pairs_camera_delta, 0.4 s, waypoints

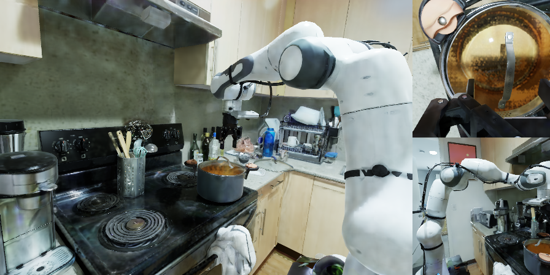R 103 48 950, -6 99 16, -79 5 -61, 76. Camera 432, 6 -98 -17

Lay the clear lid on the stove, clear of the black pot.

position x=-17 y=+51 z=+10 rotation rx=+0.5 ry=+2.9 rz=+0.5 grip=-10
